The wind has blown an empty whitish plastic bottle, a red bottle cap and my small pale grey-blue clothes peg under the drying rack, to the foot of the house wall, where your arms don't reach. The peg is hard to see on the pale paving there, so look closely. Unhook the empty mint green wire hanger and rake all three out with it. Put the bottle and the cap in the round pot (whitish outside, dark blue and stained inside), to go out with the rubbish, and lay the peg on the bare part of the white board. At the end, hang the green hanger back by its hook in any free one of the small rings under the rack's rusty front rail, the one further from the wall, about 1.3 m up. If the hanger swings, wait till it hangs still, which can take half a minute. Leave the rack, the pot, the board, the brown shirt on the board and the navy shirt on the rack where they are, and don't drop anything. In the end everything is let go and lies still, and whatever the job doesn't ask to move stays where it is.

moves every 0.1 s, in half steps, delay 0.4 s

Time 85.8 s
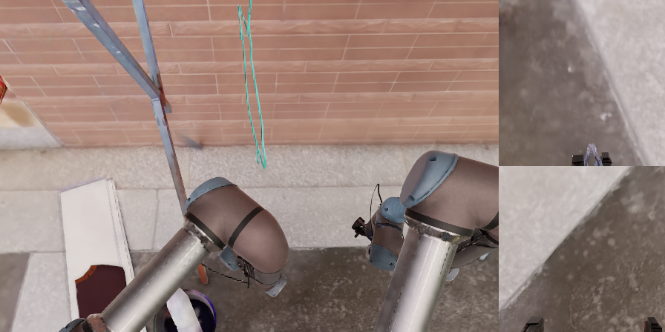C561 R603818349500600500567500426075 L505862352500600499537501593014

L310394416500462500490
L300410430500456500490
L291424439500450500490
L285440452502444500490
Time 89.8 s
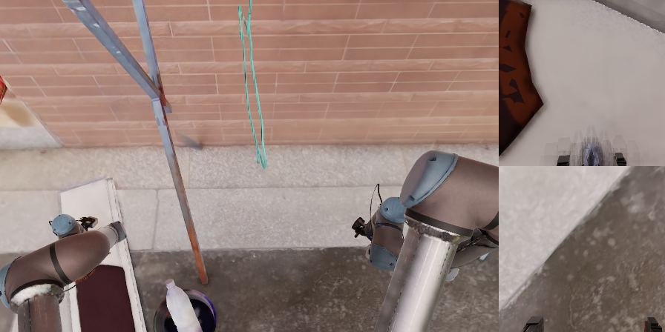C561 R603818349500600500567500426075 L333896366500600500432500573042

L500476500
L500452500
L505412507
L510378517
L521356526
L532342534
L532358534
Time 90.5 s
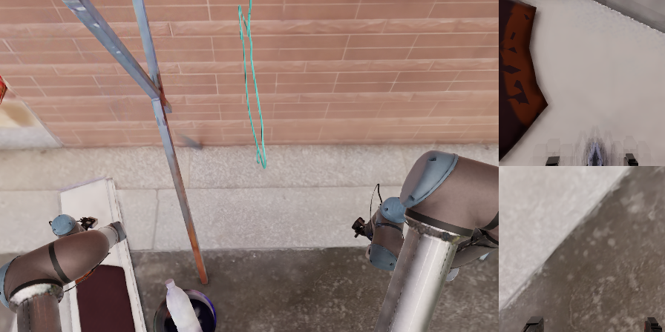C561 R603818349500600500567500426075 L333895366500600499432501573050

L530378531
L521414524
L514446516
L507468511
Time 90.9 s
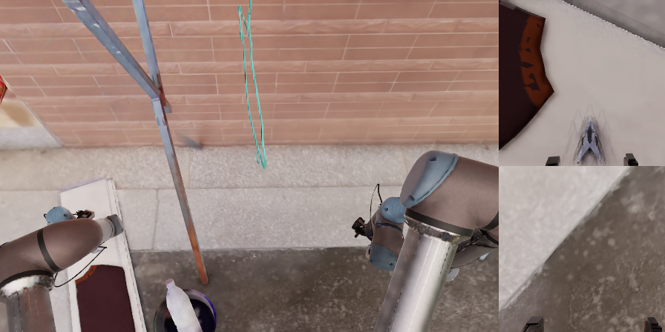C561 R603818349500600500567500426075 L335879368500600499432501573050

L503482508
L503490506
L501492506
L500494504
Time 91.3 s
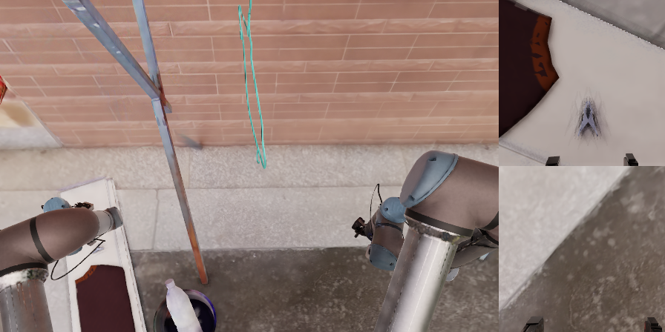C561 R603818349500600500567500426075 L338868370500600500432500573050

L500496504
hold
hold
hold
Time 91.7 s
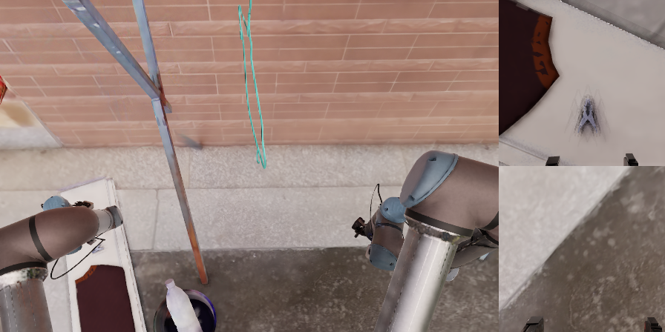C561 R603818349500600500567500426075 L338867371500600500432500573050

hold
hold
hold
hold
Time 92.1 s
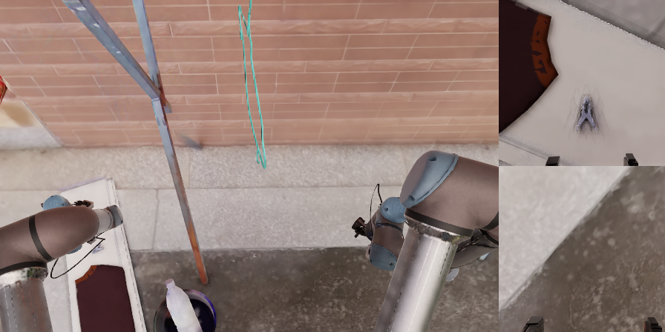C561 R603818349500600500567500426075 L339866371500600500432500573050

hold
hold
hold
hold
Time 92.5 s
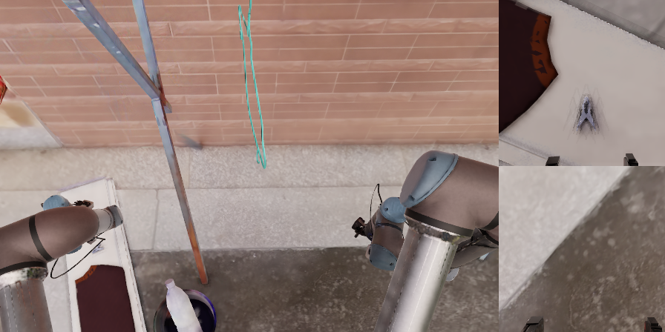C561 R603818349500600500567500426075 L339866371500600500432500573050

hold
hold
hold
hold
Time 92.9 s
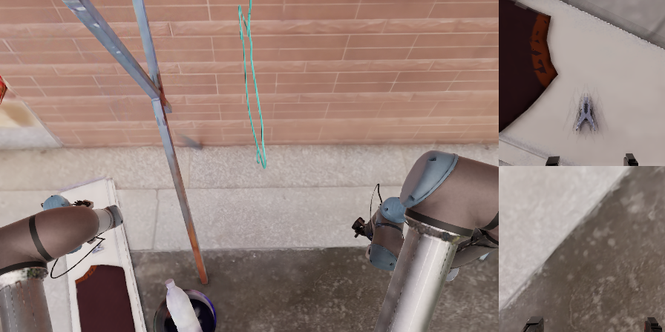C561 R603818349500600500567500426075 L338866372500600500432500573050

done
